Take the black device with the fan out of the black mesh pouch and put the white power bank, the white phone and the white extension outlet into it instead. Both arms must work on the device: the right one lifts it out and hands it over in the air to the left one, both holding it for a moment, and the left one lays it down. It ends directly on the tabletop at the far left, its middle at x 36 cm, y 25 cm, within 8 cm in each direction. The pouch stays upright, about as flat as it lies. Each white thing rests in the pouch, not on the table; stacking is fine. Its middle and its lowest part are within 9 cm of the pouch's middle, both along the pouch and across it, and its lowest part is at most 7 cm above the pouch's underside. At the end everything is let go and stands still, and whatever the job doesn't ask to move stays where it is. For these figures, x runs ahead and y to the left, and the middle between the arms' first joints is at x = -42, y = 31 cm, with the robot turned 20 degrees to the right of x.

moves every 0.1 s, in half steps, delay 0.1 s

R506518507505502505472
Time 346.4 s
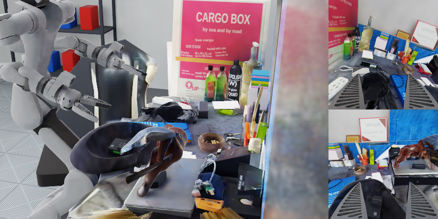C523 R444657615591534476475501403119e292618677 L477657739590535473484469406119e315617769

R513534511509504512472
R523546515512506515487
R528550517515506517500
R527546515515506517500
R527538513514504513500
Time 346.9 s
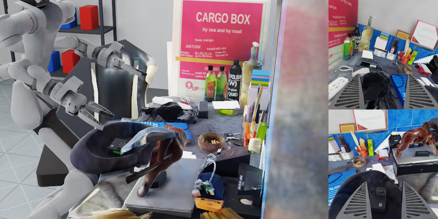C523 R446668619585548477470507405090e300629677 L477657739590535473484469406119e315617769

R524528510511504509500
R522524511510504508500
R517522510508502506500e543536490
R515520510508502506500e538532487
R511520503506502507500
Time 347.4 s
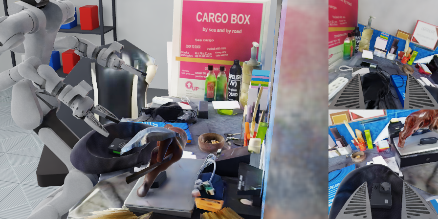C523 R451676622579557480467513407090e313640677 L477657739590535473484469406119e315617769

R511516501505502505500
R511518503505502505500
R510520506506502507500
R510516506505500505500
R510512508505500503500
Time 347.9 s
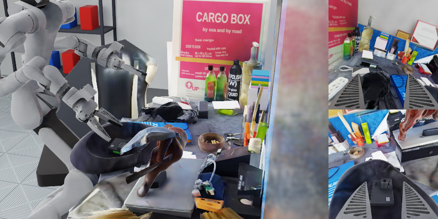C523 R452681623576562481465516408090e321645676 L477657739590535473484469406119e315617769

R507512504503500503500
R507510504503500503500e520514488
R507508504503502503500e519514486
R504510499503502503500
R504508499
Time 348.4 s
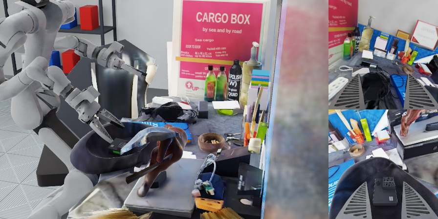C523 R454683625574565483464518408090e326648675 L477657739590535473484469406119e315617769

R504504499
hold
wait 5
R501508502
R501516504
R500522506
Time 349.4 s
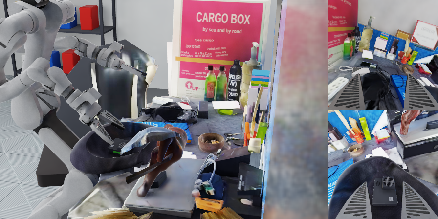C523 R455685624574566483463518409090e327648674 L477657739590535473484469406119e315617769

R498526509
R495526505e477498485
R497524505e478498481
R496526501
R496524501
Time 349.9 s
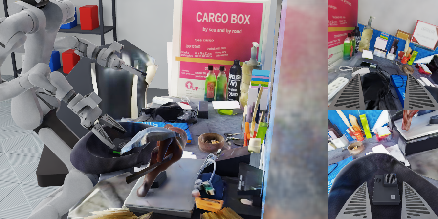C523 R455691626574565484464519409090e322647672 L477657739590535473484469406119e315617769

R495522505
R495518504
R497516503e488500485
R497514503e489500484
R496514501
